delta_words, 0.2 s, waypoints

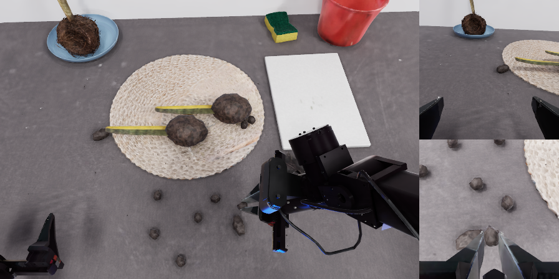R 70 548 202, -65 75 11, 13 -3 99, 15. L -303 489 152, 2 24 97, 100 -6 -1, 92. Camera 602, 0 84 54, 100 0 0

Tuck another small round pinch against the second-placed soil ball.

R right 11 up 5 away 48 tipnear 2 close 15 L right 0
